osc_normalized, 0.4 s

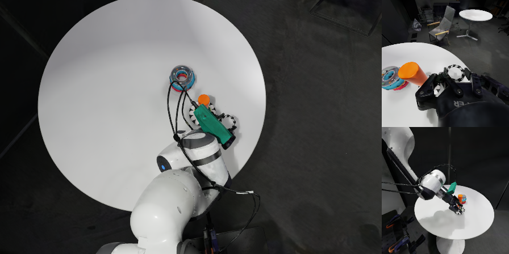R 567 -260 143, 39 -68 -62, -87 -49 -1, 59. Camera 323 -88 1294, 21 -4 -98, -20 -98 -1

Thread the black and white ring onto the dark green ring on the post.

[0.360, 0.168, 0.430, 0.161, 0.092, -0.003, 0.57]
